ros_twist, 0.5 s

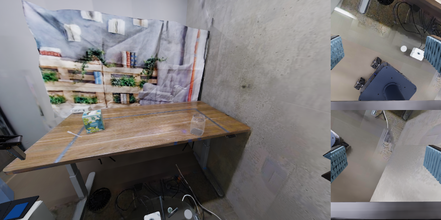R 346 -494 170, 28 0 -96, 63 -76 18, 84. L 345 495 169, 27 3 -96, 63 -76 16, 84. Base. Head 0 23. Camera 96 -1 462, 92 0 -38, 0 -100 0

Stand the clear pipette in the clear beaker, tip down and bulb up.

right_twist: {linear: {x: 0.000, y: 0.000, z: 0.000}, angular: {x: 0.00, y: 0.00, z: 0.00}}
right_gripper: {position: 0.084}
left_twist: {linear: {x: 0.000, y: 0.000, z: 0.000}, angular: {x: 0.00, y: 0.00, z: 0.00}}
left_gripper: {position: 0.084}
cmd_vel: {linear: {x: 0.046, y: 0.019}, angular: {z: -0.063}}
head: {pan: 0.00, tilt: 0.00}
